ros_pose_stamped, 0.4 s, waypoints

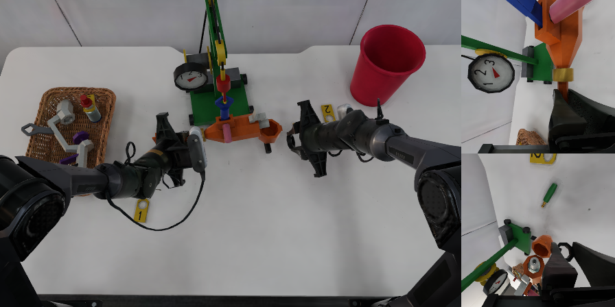R 379 -168 96, 38 36 -85, -85 -22 -47, 31. L 387 89 99, 72 -30 -63, -68 -16 -71, 16. Camera -8 -24 853, 43 1 -90, -1 -100 -2
right_pose: {position: {x: 0.3790, y: -0.1677, z: 0.0962}, orientation: {x: -0.780, y: 0.564, z: -0.053, w: 0.266}}
right_gripper: {position: 0.0307}
left_pose: {position: {x: 0.3873, y: 0.0892, z: 0.0989}, orientation: {x: -0.649, y: 0.627, z: -0.401, w: 0.160}}
left_gripper: {position: 0.0160}

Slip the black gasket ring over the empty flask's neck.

right_pose: {position: {x: 0.4043, y: -0.1480, z: 0.1212}, orientation: {x: -0.661, y: 0.674, z: 0.107, w: 0.311}}
right_gripper: {position: 0.0000}
left_pose: {position: {x: 0.3881, y: 0.0887, z: 0.0990}, orientation: {x: -0.649, y: 0.626, z: -0.402, w: 0.160}}
left_gripper: {position: 0.0000}
